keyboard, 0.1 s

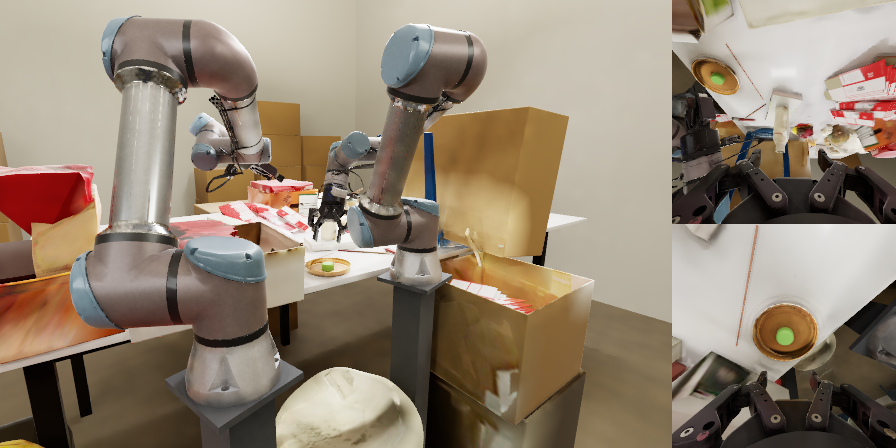R -28 280 1061, -15 87 -48, 95 0 -30, 70. L -206 113 1259, 67 58 46, -57 0 82, 88. Camera 385, 0 21 98, 100 0 0

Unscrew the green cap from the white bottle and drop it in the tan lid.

R> r1 s1
